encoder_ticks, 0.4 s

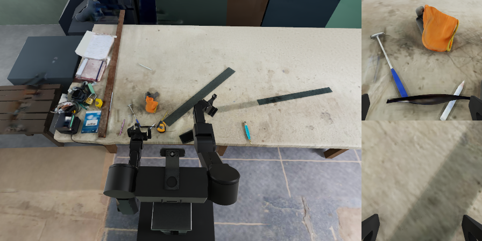R joints -48 -7 -2 -33 1 -47 46, 634 -236 15, 40 -40 -82, -67 -74 4, 82. L joints -4 -6 1 106 5 0 -33, 440 232 80, 93 0 -37, 0 -100 -1, 99. Camera -190 -35 1278, 50 1 -87, 2 -100 0
1497,1965,2029,1672,2056,1514,2570,82,1998,1984,2060,3249,2105,2050,1672,99

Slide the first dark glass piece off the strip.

1498,1975,2043,1680,2033,1510,2573,82,1996,1981,2062,3250,2108,2048,1672,99
